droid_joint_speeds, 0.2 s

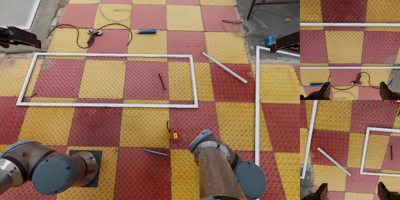R joints 47 -118 109 -97 -73 -44, 401 -414 505, 40 3 -92, -8 100 -1, 88. L joints 71 -126 112 -102 -80 -16, 373 390 527, 46 2 -89, -1 100 2, 88. Camera 86 12 854, 35 0 -94, 2 -100 1

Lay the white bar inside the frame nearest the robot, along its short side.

[0.18, 0.86, -0.27, -0.39, -0.20, -0.37, 0.00, 0.00, 0.00, 0.00, 0.00, 0.00, 0.00, 0.00]
